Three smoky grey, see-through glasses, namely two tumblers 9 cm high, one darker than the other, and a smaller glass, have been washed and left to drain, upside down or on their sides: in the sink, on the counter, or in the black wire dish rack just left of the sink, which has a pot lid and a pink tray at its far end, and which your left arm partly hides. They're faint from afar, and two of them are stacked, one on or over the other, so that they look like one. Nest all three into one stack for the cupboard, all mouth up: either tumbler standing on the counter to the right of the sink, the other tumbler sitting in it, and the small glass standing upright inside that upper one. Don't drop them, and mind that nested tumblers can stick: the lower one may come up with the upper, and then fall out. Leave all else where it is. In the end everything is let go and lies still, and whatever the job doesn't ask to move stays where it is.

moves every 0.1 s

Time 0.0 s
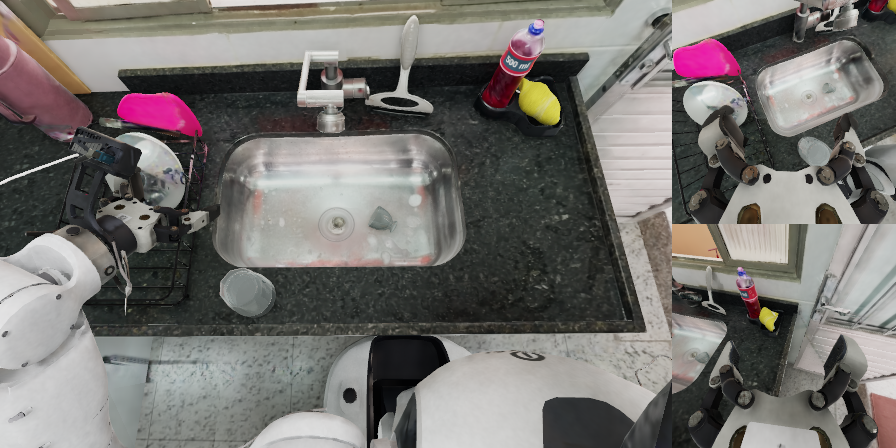C571 R640623333478525594597498523120e665662220 L438623307532559575593497463120e425635199

L501505504496498498500
L502511508492495497500
L505522516484491494500
L507531522478487492500
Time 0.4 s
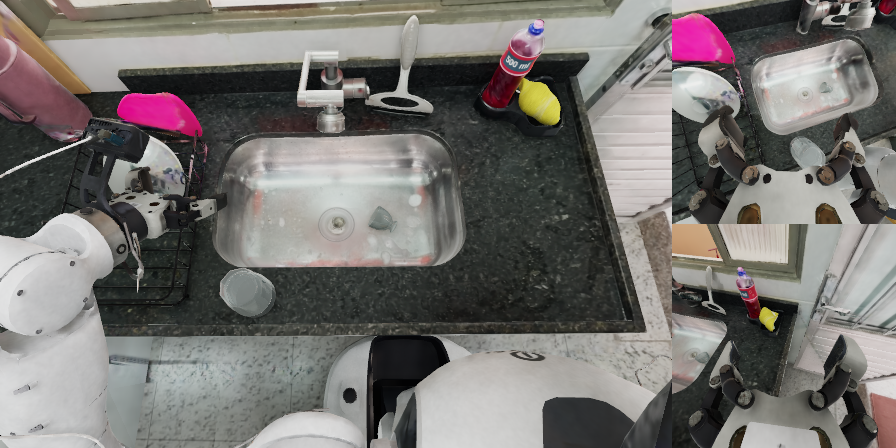C571 R640623333478525594597498523120e665662220 L439629311529567568596484475120e423629202

L511532518477489498500
L514529511477492504500e489453526
L519522500479497514500e493452530
L521517492479502522500
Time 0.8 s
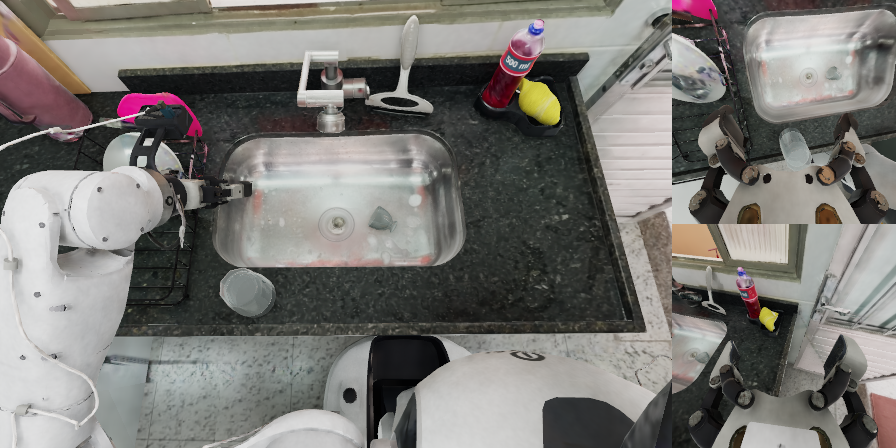C571 R640623333478525594597498523120e665662220 L445639314514588546599489490120e419610213

L525512488481506526500
L526510487482507527500
L524508484481506529500e527406537
L520505483480506531500e544400541
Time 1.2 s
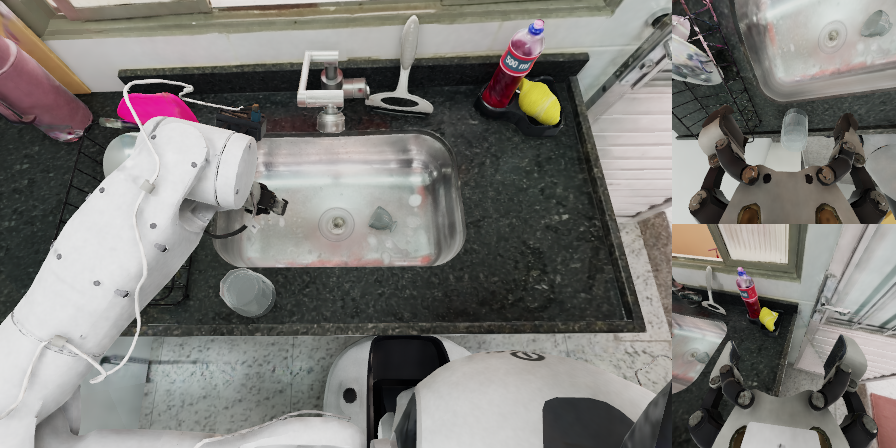C571 R640623333478525594597498523120e665662220 L456643309484597521596520480120e425585229

L516506484481506530500
L520509485481506527500
L515511480482504518500e550462535
L508510476484502510500e539473519
